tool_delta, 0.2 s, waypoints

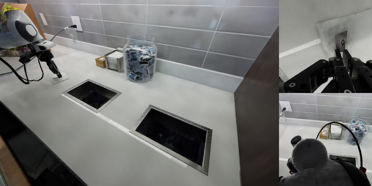R -520 371 659, 17 98 6, -56 5 83, 11. Camera 403, 1 61 79, 100 -2 0

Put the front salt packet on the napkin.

R491514511498498498489
